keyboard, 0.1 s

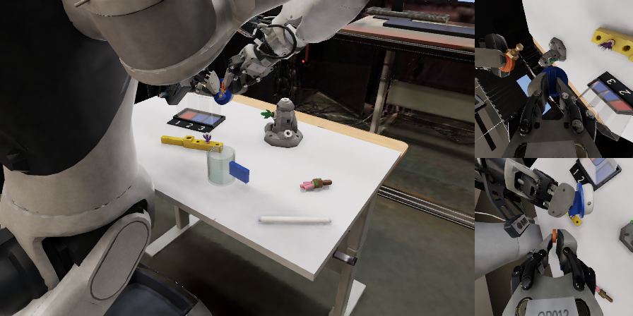R -23 295 793, -68 67 28, 71 52 47, 5. L -55 336 857, 81 59 3, -58 78 23, 12. Camera 490, 0 53 85, 100 0 0

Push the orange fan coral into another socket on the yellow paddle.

R> a3 f10 s3 i2 q3 l1 x5 L> a6 f4 s5 k3 q2 j2 x12
